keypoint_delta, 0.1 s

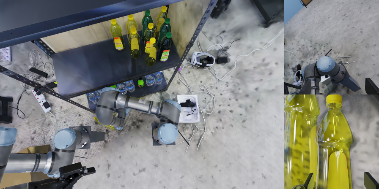R -313 1600 181, -16 96 -22, 32 26 91, 81. L -164 539 -149, 77 64 7, -29 45 -84, 87. Camera 1677, 0 97 26, 100 0 0

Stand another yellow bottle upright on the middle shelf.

R497520497501501505498499497 L500500500499502496501498504
